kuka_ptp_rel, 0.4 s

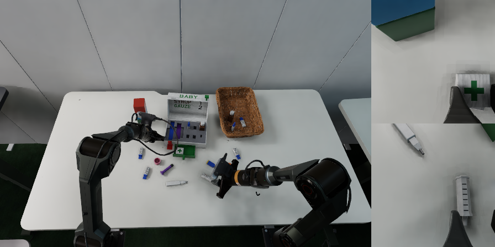R joints 32 98 -25 -51 -19 23, 235 -100 56, 29 50 -81, 86 -51 0, 36. L joints -14 124 -71 0 15 1, 454 189 27, 40 -12 -91, -28 -96 0, 33. Camera -89 43 963, 55 -2 -84, -2 -100 1

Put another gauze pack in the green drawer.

L: PTP_REL {A1 -1.85, A2 -4.64, A3 -2.28, A4 1.18, A5 8.03, A6 -3.07}
L: GRIP(21.9)
